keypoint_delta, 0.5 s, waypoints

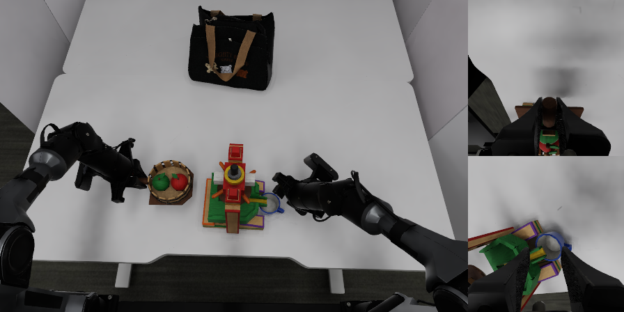R 127 751 268, -33 89 33, 74 46 -49, 41. L -225 731 293, 35 94 0, 2 0 100, 15. Camera 848, 0 90 45, 100 0 0

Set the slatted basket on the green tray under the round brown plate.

R494496489498483518496475562 L551512486499501481498500511
